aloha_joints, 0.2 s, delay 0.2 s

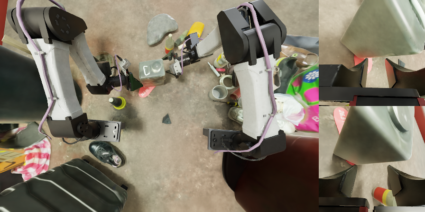R joints 21 161 87 1 -66 -116, 379 17 123, -21 90 -39, 63 43 64, 75. L joints 4 157 34 69 55 10, 264 161 119, 39 -79 -46, -58 -60 55, 41. Camera 67 5 741, 11 5 -99, 7 -100 -4
[0.064, 2.740, 0.591, 1.211, 0.958, 0.171, 0.48, 0.370, 2.816, 1.521, 0.024, -1.151, -2.017, 0.86]

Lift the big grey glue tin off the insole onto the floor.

[0.054, 2.739, 0.589, 1.194, 0.926, 0.171, 0.47, 0.372, 2.819, 1.520, 0.027, -1.124, -2.010, 0.84]
